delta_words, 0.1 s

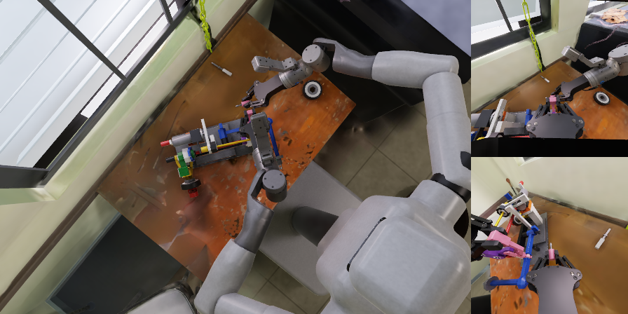R 47 1258 255, -79 46 -41, -24 37 90, 15. L 53 1156 203, -22 50 84, 97 0 25, 16. Camera 1330, 1 100 7, 100 -1 0

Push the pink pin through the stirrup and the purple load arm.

R right 25 up 16 near 10 tipnear 8 tipright 2 close 15 L right 0 close 16
